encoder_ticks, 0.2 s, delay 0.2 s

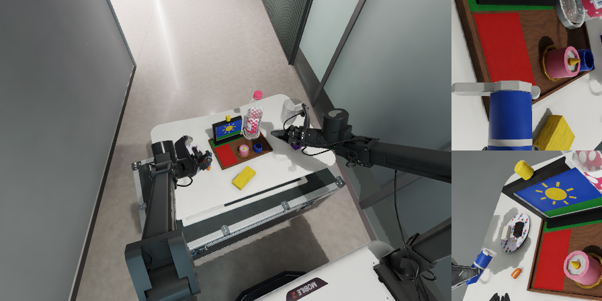R joints 15 99 65 14 -25 40, 474 -98 189, 70 63 -34, 23 -65 -72, 0. L joints -5 125 98 -29 45 -15, 511 135 92, 32 -74 -59, -20 -66 72, 22. Camera 142 209 709, 52 -20 -83, -37 -93 0
2218,3172,2782,2204,1769,2502,0,1987,3465,3161,1716,2557,1873,22

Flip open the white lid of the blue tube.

2219,3156,2654,2370,1700,2650,0,1955,3409,3044,1837,2682,1750,0
